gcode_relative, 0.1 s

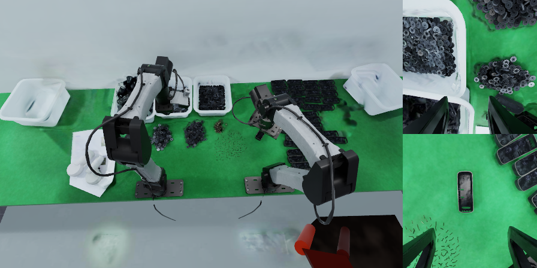R 206 -218 122, 23 -22 -95, -61 -79 3, 78. L 306 187 152, 17 3 -99, -99 -3 -17, 43. Camera -184 41 838, 46 0 -89, -3 -100 -2

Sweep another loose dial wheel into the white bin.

T1 G91 G1 X0.5 Y0.0 Z0.3 A0.0 B0.1 C0.1 S78.3
T2 G91 G1 X0.0 Y0.0 Z0.0 A0.0 B0.0 C0.0 S43.8
